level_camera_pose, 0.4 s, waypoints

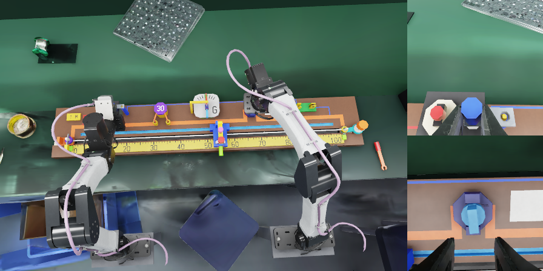R 181 971 383, 0 97 25, 100 -1 3, 32. L -322 960 373, -4 48 87, 100 0 4, 13. Camera 1084, 0 96 27, 100 0 0
R545743346500597525600499503032 L420740343496548587600500504013

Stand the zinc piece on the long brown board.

L420741343496548588600500504000
